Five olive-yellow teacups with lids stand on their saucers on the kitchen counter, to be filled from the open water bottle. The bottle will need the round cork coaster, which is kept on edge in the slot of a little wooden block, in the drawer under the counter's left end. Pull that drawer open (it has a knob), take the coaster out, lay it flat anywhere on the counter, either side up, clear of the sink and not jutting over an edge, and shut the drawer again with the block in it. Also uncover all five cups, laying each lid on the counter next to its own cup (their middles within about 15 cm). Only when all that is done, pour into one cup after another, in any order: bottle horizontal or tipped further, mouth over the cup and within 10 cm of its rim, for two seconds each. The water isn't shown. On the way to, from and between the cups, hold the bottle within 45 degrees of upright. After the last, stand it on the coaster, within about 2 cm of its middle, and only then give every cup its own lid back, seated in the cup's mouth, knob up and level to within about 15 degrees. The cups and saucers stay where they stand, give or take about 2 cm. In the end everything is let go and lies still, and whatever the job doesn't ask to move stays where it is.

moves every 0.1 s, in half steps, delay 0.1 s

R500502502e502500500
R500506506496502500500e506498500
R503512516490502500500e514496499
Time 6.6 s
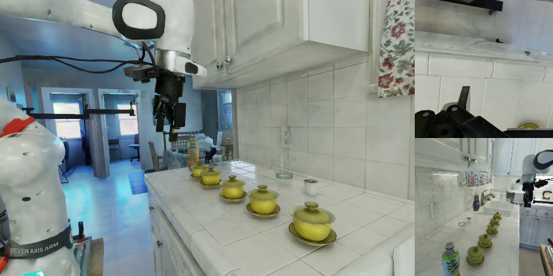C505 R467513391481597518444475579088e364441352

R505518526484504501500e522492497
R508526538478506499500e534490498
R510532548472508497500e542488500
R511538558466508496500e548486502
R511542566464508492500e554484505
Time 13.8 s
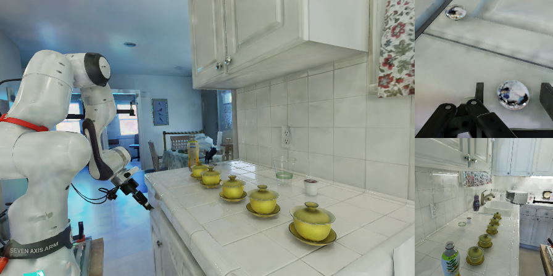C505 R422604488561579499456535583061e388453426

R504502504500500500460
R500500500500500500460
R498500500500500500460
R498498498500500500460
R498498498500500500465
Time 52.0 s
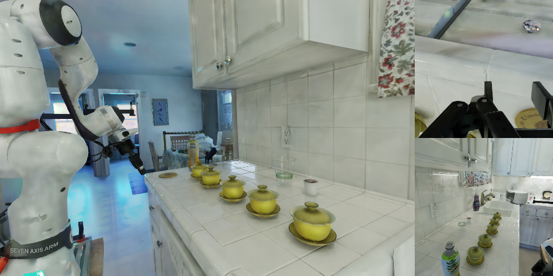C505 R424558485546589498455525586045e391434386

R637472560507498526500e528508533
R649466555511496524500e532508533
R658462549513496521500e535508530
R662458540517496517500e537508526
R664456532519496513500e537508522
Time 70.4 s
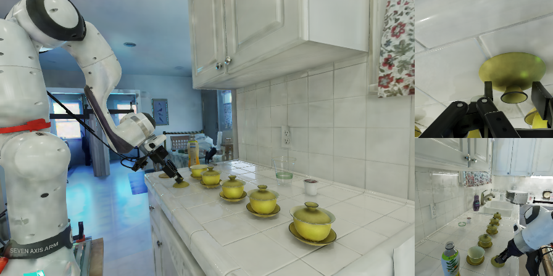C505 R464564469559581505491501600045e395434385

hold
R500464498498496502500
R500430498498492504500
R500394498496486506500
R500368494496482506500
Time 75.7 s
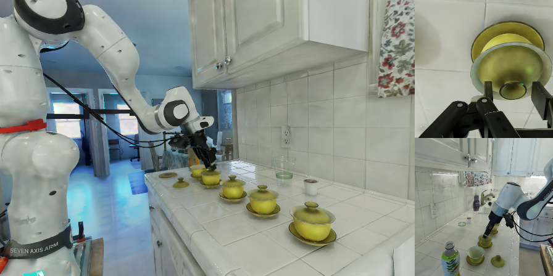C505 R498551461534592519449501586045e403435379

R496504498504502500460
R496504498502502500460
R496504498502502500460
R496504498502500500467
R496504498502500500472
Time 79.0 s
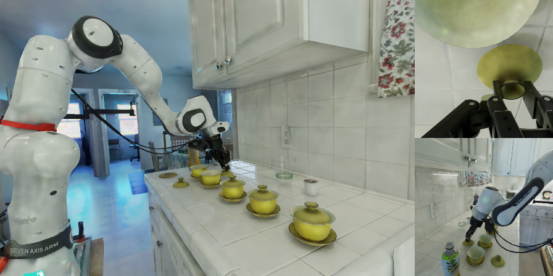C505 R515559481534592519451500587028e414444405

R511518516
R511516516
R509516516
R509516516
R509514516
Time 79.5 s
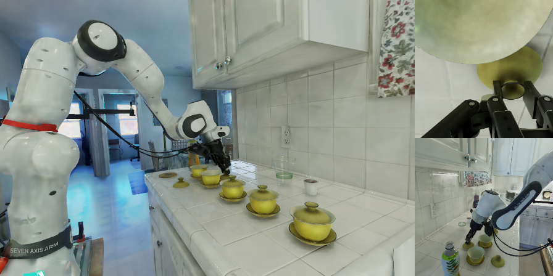C505 R515563481534592519451500587028e415445407

R509514516
R511510516
R509508516
R507508514
R507508514
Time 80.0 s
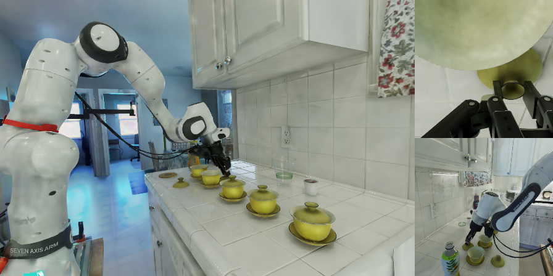C505 R516564482535592520451500587028e416446408

R507508514
R507508514
R507508512
R506508510
R506508510
R504508506
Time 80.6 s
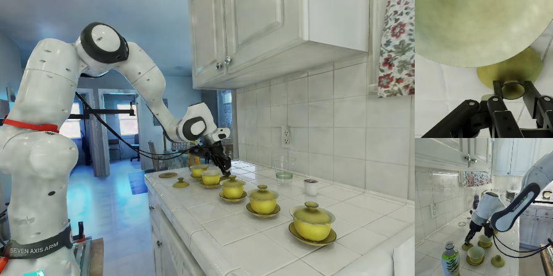C505 R516564483535591521449500586028e417446408

R502506504
R502506502
R502506502
R500506502
R500506500
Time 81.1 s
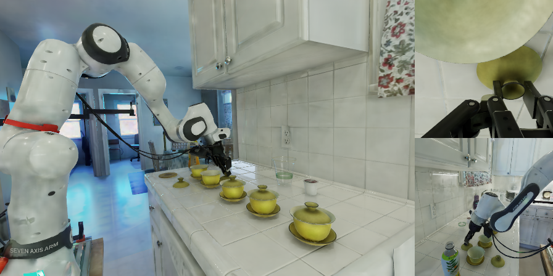C505 R517564483535591521449500586028e417446408

R500506498
R498506498
R498506498
R498506498
R498506498
R498506498
R498506496498502502518
R498506496498502502518
R498506496498502502518
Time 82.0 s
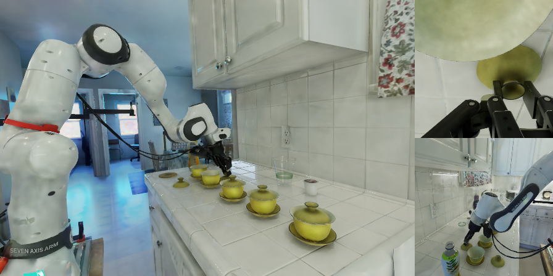C505 R517565484535591521449500586034e417447409

R498498498500500500511
R500488500
R500486500
R500486500
R500486500
R500486498
R500488498
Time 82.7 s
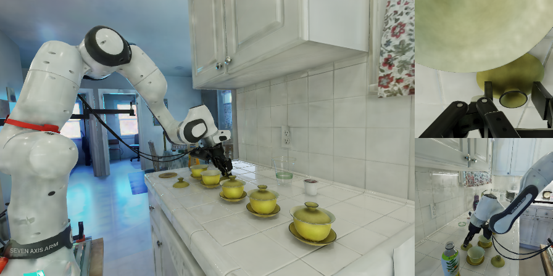C505 R517566484535592520449501586045e417447409

R498488498
R498492498
R496458496498500502500
R496426496
R496388494
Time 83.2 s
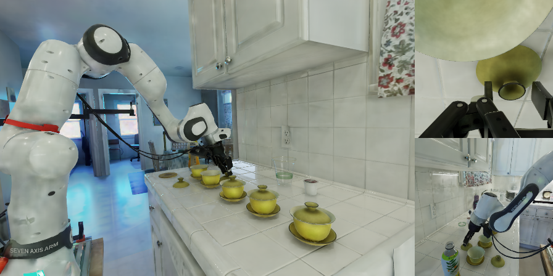C505 R517562484534592521449500586045e416445406

R498362492
R498368464496502502500
R503384438496502504500
R508430414496502504500
R511466403494500502500
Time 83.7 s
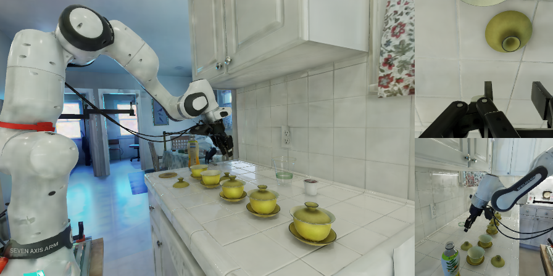C505 R518537478533592521450498587045e411439395

R511496399494498502500
R507512400494496502500
R507514400494496502500
R505512402494496502500
R503508404496496502500
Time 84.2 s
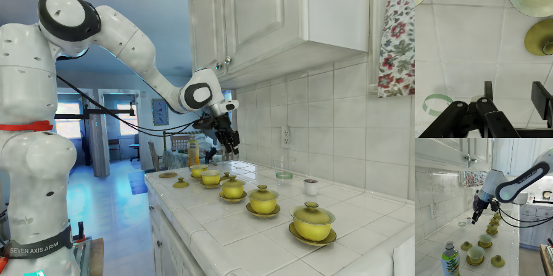C505 R523536459532593518451500587045e409437387

R503506402496494504500
R503504404498494504500
R503504404498496504500
R504504406
R502506410
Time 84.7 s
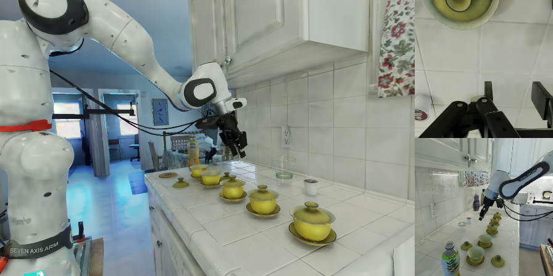C505 R526536441530594516451501587045e407435380

R502506410500496504500
R504506410500496504500
R506506412500496504500
R506506410498496504500
R506506410498496504500
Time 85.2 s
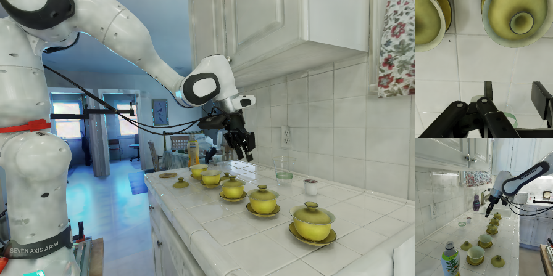C505 R529536423528595515451501587045e406435375

R508506412500496504500
R508506412
R510506413500496502500
R508506420
R503504442500496502500
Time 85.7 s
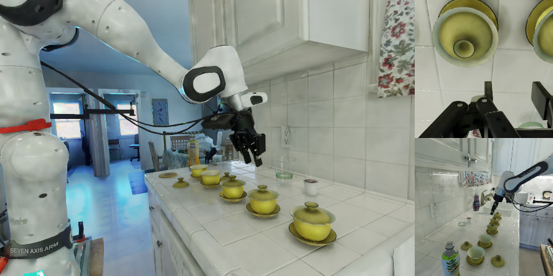C505 R532536405527595514451501587045e405435372

R502516458
R501526472
R503532476500496502500
R505534478
R509534480
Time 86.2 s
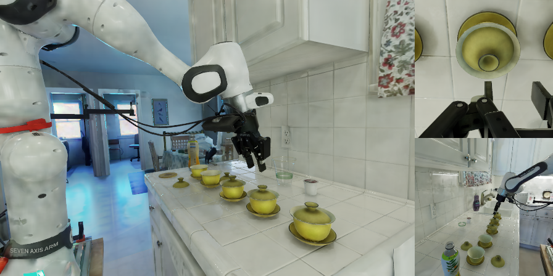C505 R531539398525596516450499587045e406435371

R511532481
R513530481
R515528481
R515528481
R515524483
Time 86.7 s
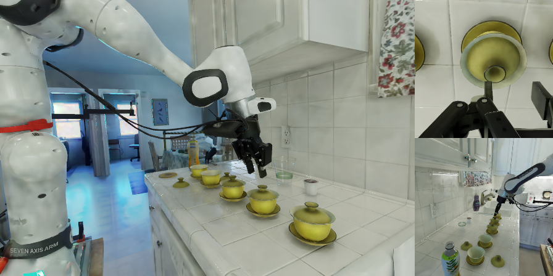C505 R531542396523596516450498586045e407435372

R515520485496498496500
R516516489496498496500
R516514491496498496500
R516512491
R516510491
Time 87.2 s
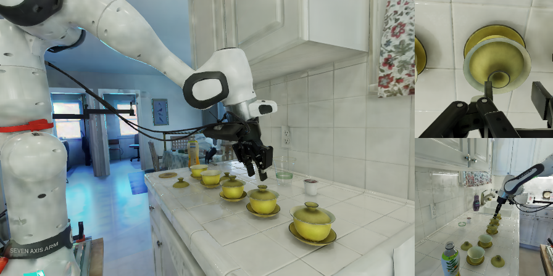C505 R531543395522596515449498586045e408435373

R516508493
R512506495
R508502500
R504500502
R502496504
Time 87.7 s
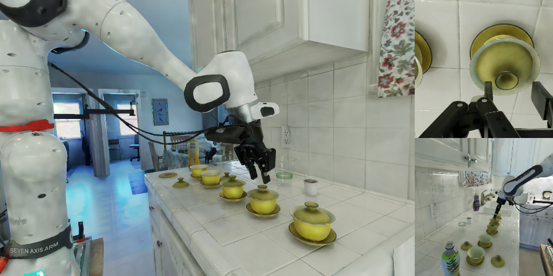C505 R533545394524596514449500586045e409436374

R502496504
R502496504
R500498504
hold
hold
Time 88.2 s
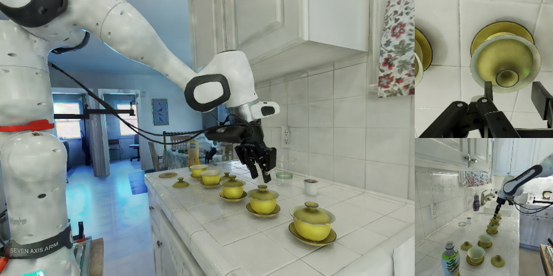C505 R533544394524596514449500586045e409436374

hold
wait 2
R504520498
R510542498
R510548498
R510548496
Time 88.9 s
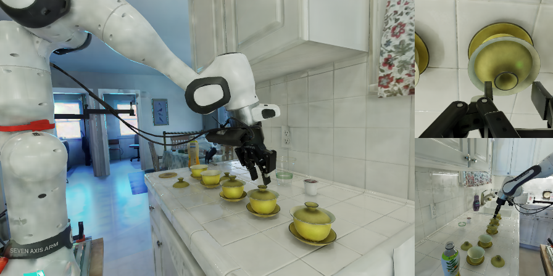C505 R533548395523596515449499586045e411436376

R508532496
R506516498
R502502500
R500494500
R500494500502500496460
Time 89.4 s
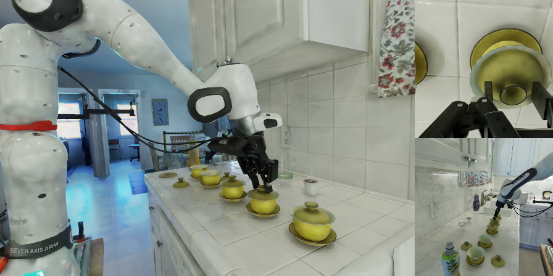C505 R534552394523596514449500586045e414437379

R498496500502500498460
R496496500502500498460
R496496500502500498467
R496496500502500498471
R496498500502500498471
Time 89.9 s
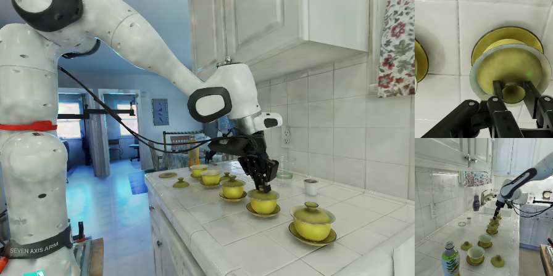C505 R535552394524596514449500586028e414437379

R494498500502500500471
R492498500
R492498500
R494498500
R496498500
R498470500
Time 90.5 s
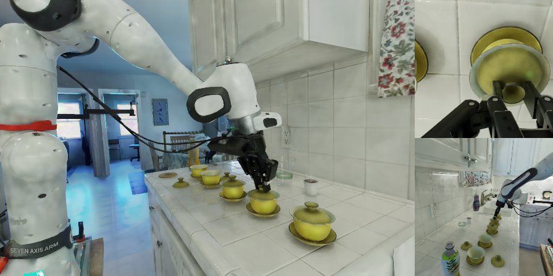C505 R534551394524596515449500586028e412437378

R498442498
R477432487
R455430474
R430452459
R412476450500504504490
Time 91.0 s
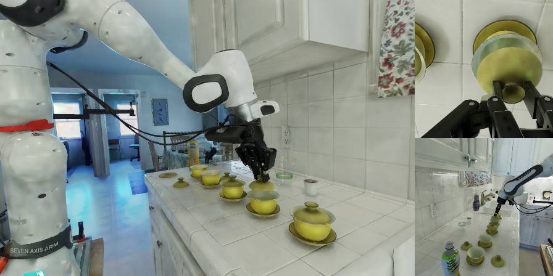C505 R532542392526595515448501585028e406435370

R408494452500504506490
R402502455500504506490
R404504456498504504490
R410502458498504504490
R424526466498506502490
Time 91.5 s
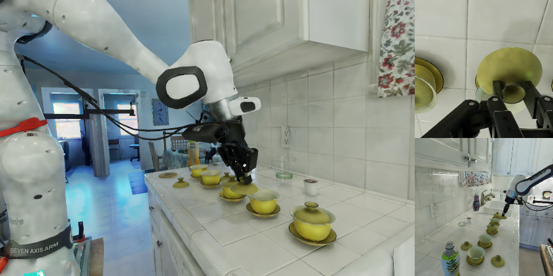C505 R516542383525596515447500585028e393435358

R437550471498506502490
R457554478498506502490
R477564485496506502490
R493564488496504502490
R503564486496504502490
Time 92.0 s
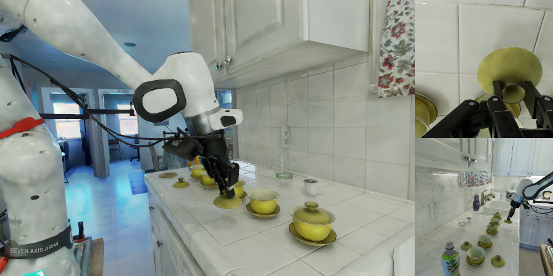C505 R507551380525595517448499586028e388435354

R509562488494502502490
R514548491
R516540493
R516534493
R514532491
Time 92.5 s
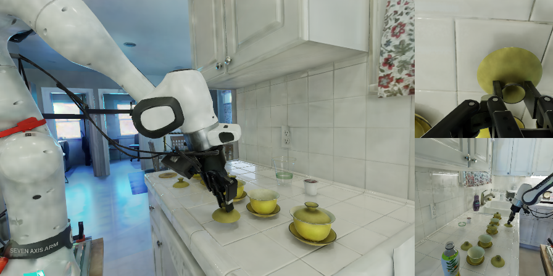C505 R507558380525596516448499586028e393435356

R514530489
R512530489
R514528491
R512528491
R514522491
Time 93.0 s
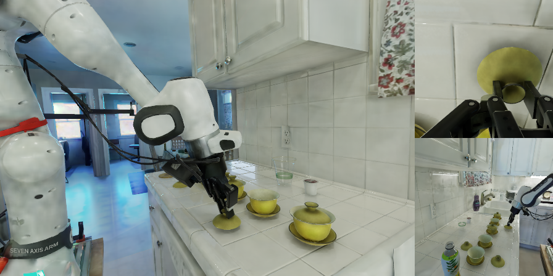C505 R507562380525596516448499586028e396435358

R514518491
R514512491
R514508491
R512508491
R512506491
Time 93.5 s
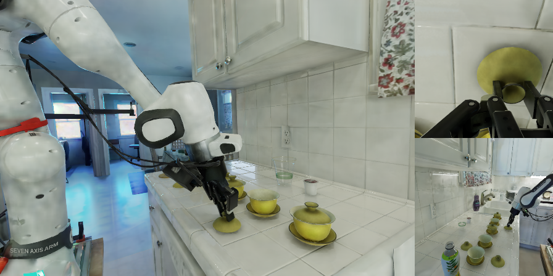C505 R507564380524596516448499586028e398435359

R512506491
R512504493
R512500495
R508498498
hold
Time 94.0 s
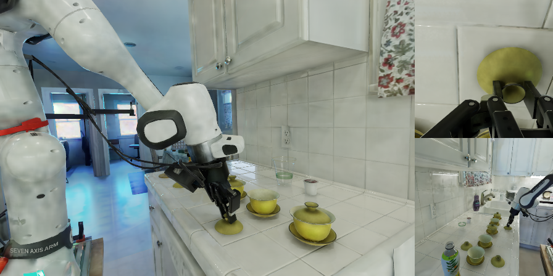C505 R508565379524596514449500586028e399435361

hold
hold
hold
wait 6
R496498502502502500518
R496498502502502500517
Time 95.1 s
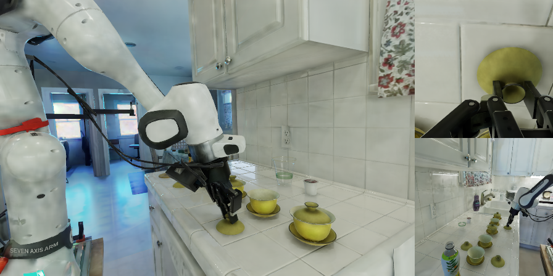C505 R509565379524596514449501586028e400435361

R496498502502502500517
R496500502502502500511
R496500500
R496502500
R496502500
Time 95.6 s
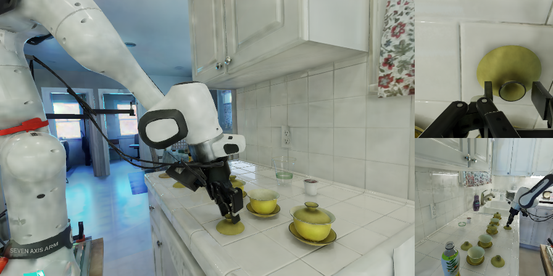C505 R509564379525596514449500586045e399435361

R496502500
R496502500
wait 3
R500462498
R500426498
R502384498
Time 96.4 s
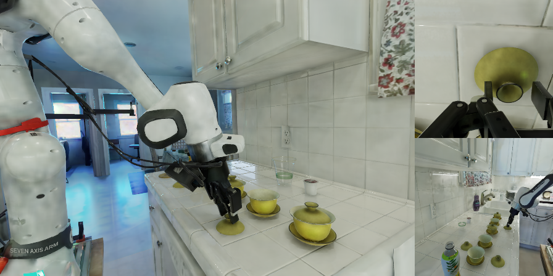C505 R508562379524596514450499587045e396435359

R504354498
R506342496
R506340494
R531360483
R559380473
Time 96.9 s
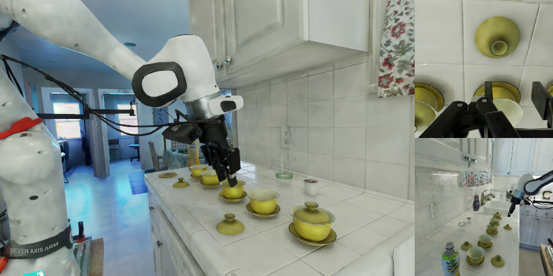C505 R509535379525595517450497586045e383436352

R582426464492500500500
R598466463492498502500
R605496467492496504500
R613512469490494506500
R619514468490494504500
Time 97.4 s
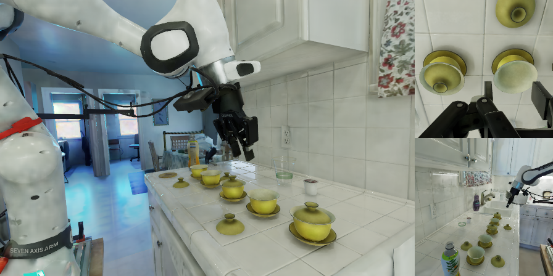C505 R521524372527595518452497587045e387436353

R621510468488494505500
R621508466488494503500
R623508466488494503500
R621508466488494503500
R611532469486494503500
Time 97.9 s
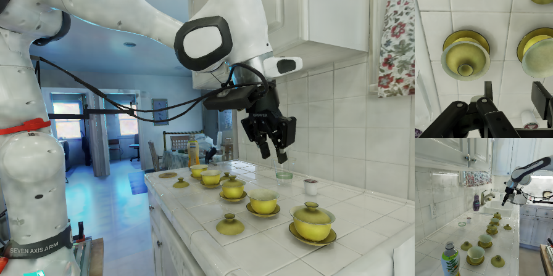C505 R538525366526594520452495588045e405435365

R599554473484492503500
R585570476484492503500
R561560481484494503500
R545558484486494503500
R536550492490494500500
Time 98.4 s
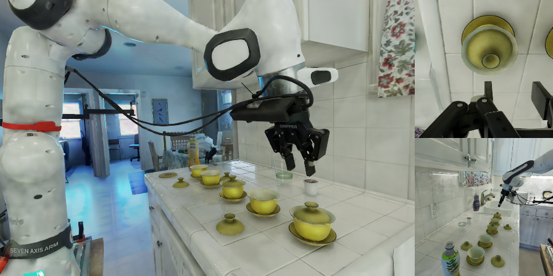C505 R548533363524595517452497587045e419439378

R532546494492494498500
R530544495492494498500
R530540495492494496500
R530536495492494496500
R530534495492494496500
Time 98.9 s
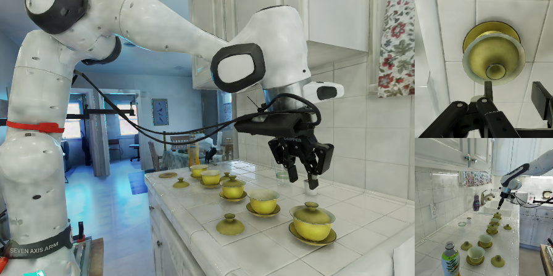C505 R549539363523596518451496587045e424441381

R530534495492496496500
R530532495492496494500
R530532495490496494500
R526528497490494496500
R524522497492494496500
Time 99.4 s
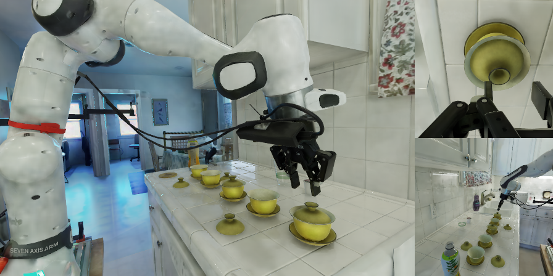C505 R550542362523596517451496587045e425442382

R524518497492494496500
R524516495492496494500
R524514495492496494500
R524514497492496496500
R518516499494496498500
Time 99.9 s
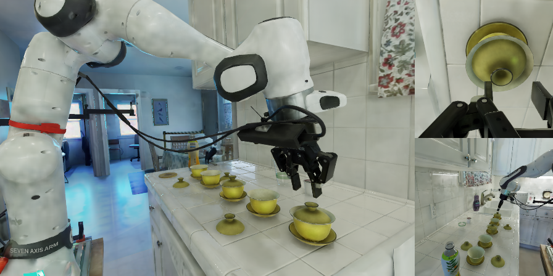C505 R551543362524596516450498587045e426442383

R516512497
R512504497
R508498498
R502494498
R498494500
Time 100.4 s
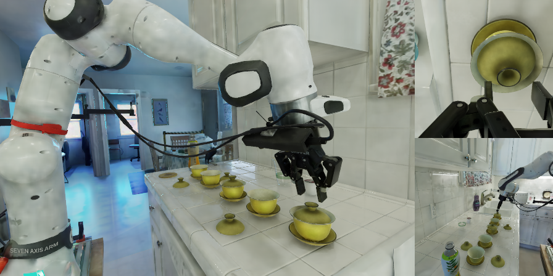C505 R553545362524596514449501586045e429444384

R496496502
R496498502
R494498504
R494498504
R494498504
R494498504
R494498504
R494518502
R494538498
R496548496
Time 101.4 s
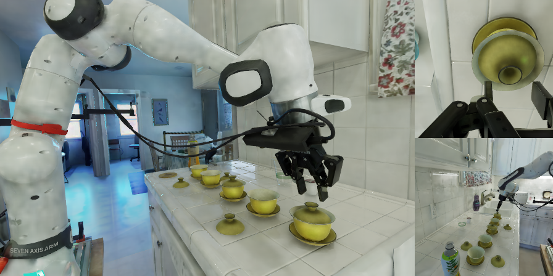C505 R553546362524596515449500586045e429444384

R498550492
R502538490
R506526490
R506516492
R504510490
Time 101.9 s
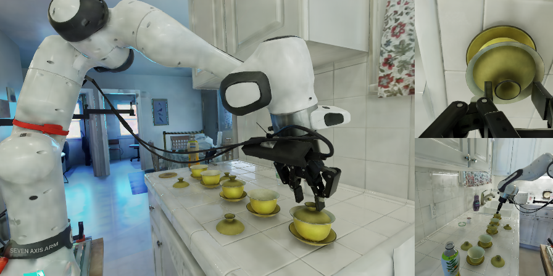C505 R552551363523596516449498586045e431445385

R504508490496502496460
R504508490496502496460
R502510492496500498460
R500510492498500498467
R500510492498500498472
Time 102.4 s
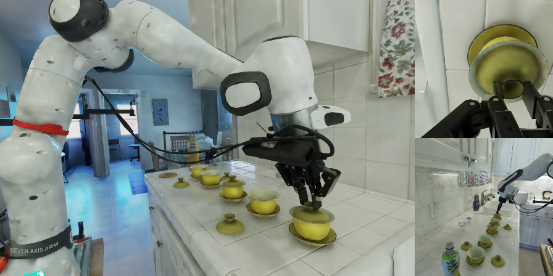C505 R552550362524596516449499586027e431445385

R500510492498502498472
R500510494498502498472
R498510496
R496510496
R494510498
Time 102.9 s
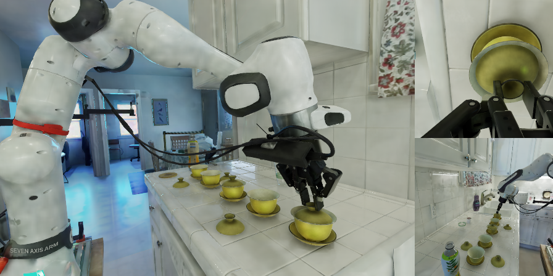C505 R553550362525596515449500586027e431445385

R494510498
R494480498
R494452498
R467442490
R439434485
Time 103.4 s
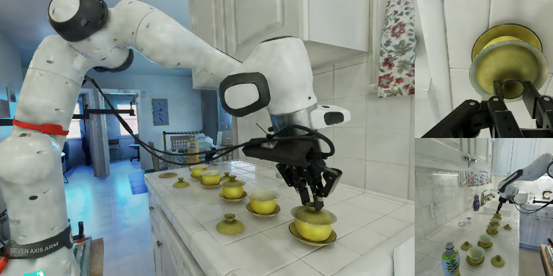C505 R553549361525596514448501586027e428444383

R433440489
R416450492
R406460492
R404468493
R400472493506504500490
